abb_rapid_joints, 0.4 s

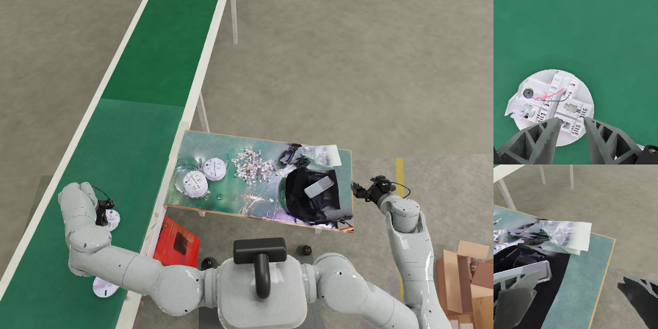R joints -143 -37 143 -117 60 37 17, 389 -442 219, 80 15 -58, 16 -99 -3, 79. L joints -10 -22 53 -47 -30 -8 -61, 343 630 61, -1 2 -100, -92 -39 1, 21. Camera -105 27 1299, 49 -1 -87, -5 -100 -2
T_ROB_R: MoveAbsJ [-143.1,-37.3,143.3,-117.2,60.1,37.4,16.7], vmax, fine, tool0;
T_ROB_R: g_MoveTo 78.8;
T_ROB_L: MoveAbsJ [-10.1,-21.6,52.8,-47.3,-29.7,-7.7,-60.7], vmax, fine, tool0;
T_ROB_L: g_MoveTo 21.1;

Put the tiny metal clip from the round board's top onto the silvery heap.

T_ROB_L: MoveAbsJ [-8.7,-21.9,52.8,-47.1,-29.7,-8.2,-59.1], vmax, fine, tool0;
T_ROB_L: g_MoveTo 22.1;
